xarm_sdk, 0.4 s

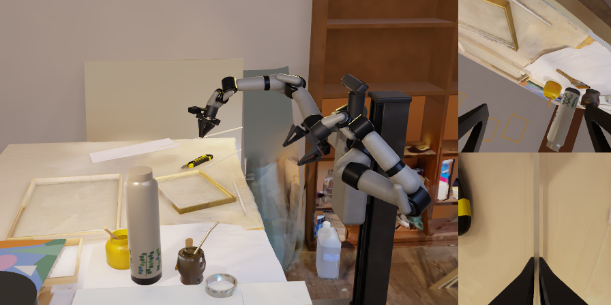R 575 -395 72, 39 24 -89, 55 -84 1, 4. L 318 257 214, 77 0 -64, -35 84 -41, 89. Base. Camera 700 1849 810, -10 -93 -34, -99 11 0
right.set_servo_cartesian([575.2, -394.7, 72.4, 179.3, -27.1, 33.6])
right.set_gripper_position(38)
left.set_servo_cartesian([318.4, 256.7, 213.7, -147.3, 40.1, -134.9])
left.set_gripper_position(843)
base.move(0.0, 0.0, 0.0)

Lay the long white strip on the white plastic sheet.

right.set_servo_cartesian([575.4, -394.6, 72.5, 179.2, -27.2, 33.6])
right.set_gripper_position(0)
left.set_gripper_position(840)
base.move(20.1, -4.2, -0.7)
